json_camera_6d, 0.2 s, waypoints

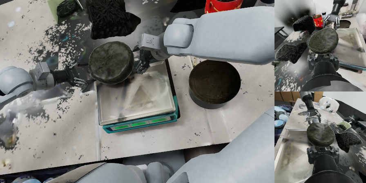R -19 -129 739, -48 5 87, 4 -100 8, 82. L -198 -88 777, 69 -21 69, 44 88 -17, 79. Camera 867, -24 -30 -92
{"right": {"position": [-0.019, -0.129, 0.739], "rotation": [-0.875, -0.075, -0.479, 0.041, -0.996, 0.081], "gripper": 0.082}, "left": {"position": [-0.198, -0.088, 0.777], "rotation": [0.577, -0.422, -0.699, 0.438, 0.883, -0.171], "gripper": 0.079}}

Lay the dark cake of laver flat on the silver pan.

{"right": {"position": [-0.019, -0.093, 0.719], "rotation": [-0.858, -0.060, -0.509, 0.014, -0.996, 0.093], "gripper": 0.079}, "left": {"position": [-0.164, -0.060, 0.746], "rotation": [0.557, -0.389, -0.734, 0.406, 0.898, -0.168], "gripper": 0.077}}
